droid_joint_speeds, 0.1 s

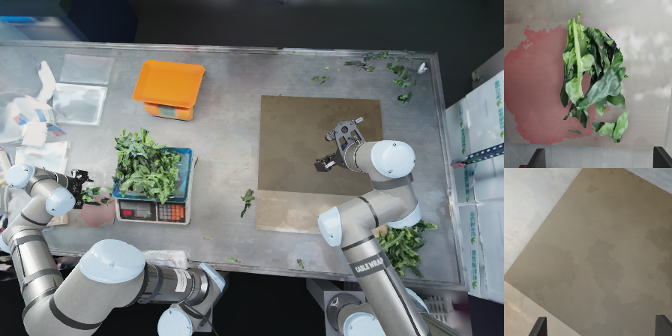R joints -67 -85 -101 -62 93 -7, 549 -199 336, 32 19 -93, 50 -86 0, 87. L joints -35 -112 -93 -65 90 -35, 460 735 125, 0 -1 -100, 100 0 0, 87. Camera 298 6 1137, 25 6 -97, 1 -100 -5

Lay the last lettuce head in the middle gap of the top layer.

[0.00, 0.00, 0.00, 0.00, 0.00, 0.00, 0.01, 0.08, -0.32, -0.10, 0.42, 0.00, 0.07, 0.00]
